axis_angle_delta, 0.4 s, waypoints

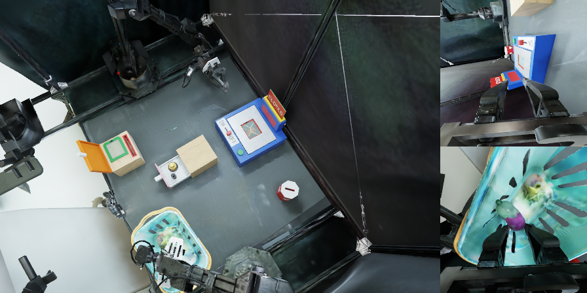R -195 -284 79, -2 2 -100, 71 70 0, 30. L 270 167 160, -1 -96 -29, 2 29 -96, 34. Camera -33 -301 1193, 15 26 -95, 86 -50 0

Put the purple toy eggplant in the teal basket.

right position: 0.3 -0.4 -2.6; rotation: -0.75 -0.66 0.00 1.6; gripper: 2.3
left position: -0.1 0.0 -0.2; rotation: -0.02 1.00 0.06 0.8; gripper: 3.4
